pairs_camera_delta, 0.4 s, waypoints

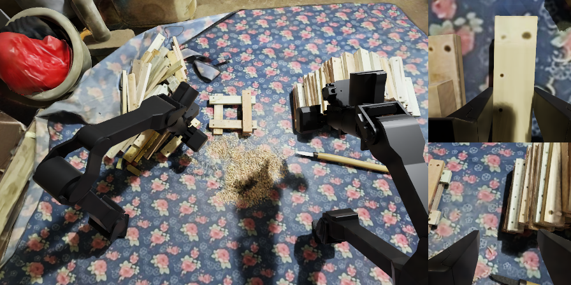R 285 -82 654, -7 -27 96, 99 -13 4, 45. L -99 -37 824, 12 14 98, 78 60 -18, 26. Camera 781, -1 -38 -93

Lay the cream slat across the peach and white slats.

R: position x=+0 y=+0 z=+0 grip=+1 | L: position x=+7 y=-8 z=-8 rotation rx=-0.1 ry=-0.1 rz=-0.4 grip=-26
